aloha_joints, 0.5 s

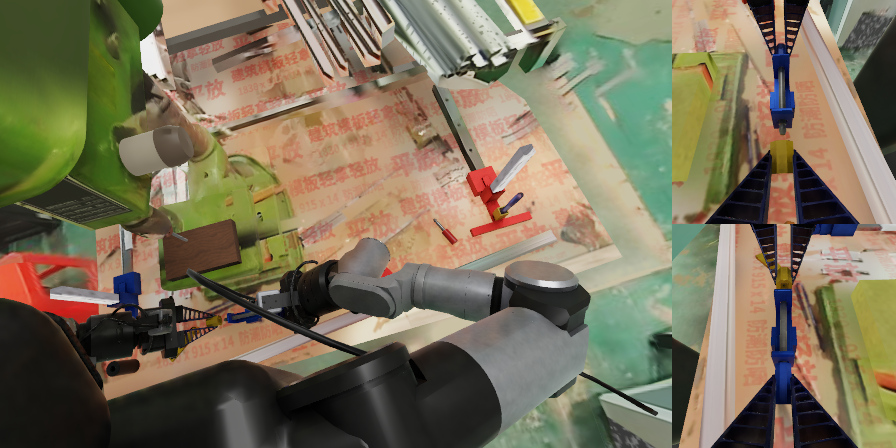R joints -11 -58 51 -119 110 -34 39, 191 -48 54, 7 76 -64, 100 -9 0, 16. L joints -37 68 -77 -102 -47 -29 16, 208 94 54, -10 -79 -60, -99 12 0, 21. Camera 74 -247 843, 31 1 -95, -31 -94 -11
[-0.650, 1.185, -1.349, -1.787, -0.825, -0.502, 0.280, 0.21, -0.190, -1.005, 0.888, -2.069, 1.913, -0.589, 0.680, 0.15]

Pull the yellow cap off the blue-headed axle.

[-0.625, 1.202, -1.324, -1.768, -0.802, -0.533, 0.318, 0.00, -0.188, -1.010, 0.888, -2.069, 1.908, -0.586, 0.675, 0.00]
